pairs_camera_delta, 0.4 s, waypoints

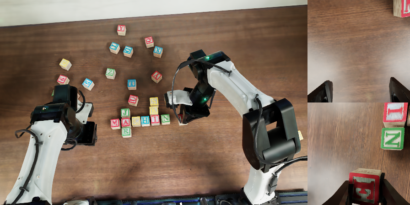R 101 48 846, -33 64 69, -13 -76 64, 31. L -217 115 814, 5 35 94, 100 2 -6, 60. Camera 902, -4 -34 -94

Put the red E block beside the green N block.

R: position x=-9 y=-2 z=+22 rotation rx=+0.2 ry=+0.3 rz=-0.1 grip=-31 | L: position x=-1 y=+0 z=+0 rotation rx=+0.0 ry=+0.1 rz=+0.0
